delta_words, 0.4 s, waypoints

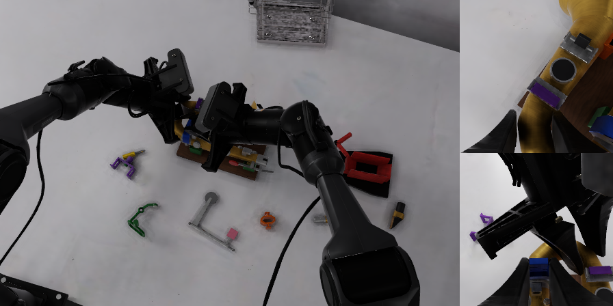R -63 789 342, -79 55 26, 33 2 95, 13. L -85 835 403, 54 81 21, 28 6 -96, 27. Camera 899, 0 94 34, 100 0 0

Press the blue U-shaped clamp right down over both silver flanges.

R down 2 tipaway 0 close 13 L right 0 close 27
